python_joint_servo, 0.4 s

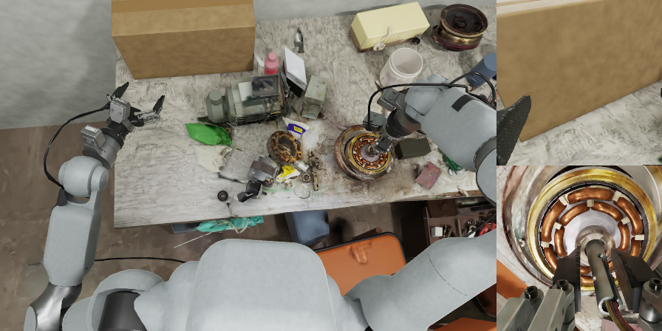R joints -97 -66 29 97 88 -21 -44, 449 -321 98, -1 2 -100, 88 -48 -2, 29. L joints 77 -48 -50 -120 -45 32 12, 538 319 182, 92 -28 -26, -29 -96 0, 100. Camera 57 22 1093, 30 1 -95, 8 -100 2
right.servo_j([-1.694, -1.147, 0.501, 1.695, 1.541, -0.366, -0.764])
right.gripper.move(0.029)
left.servo_j([1.341, -0.831, -0.874, -2.098, -0.794, 0.561, 0.211])
left.gripper.move(0.100)

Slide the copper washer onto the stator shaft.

right.servo_j([-1.694, -1.145, 0.501, 1.697, 1.539, -0.362, -0.764])
right.gripper.move(0.046)
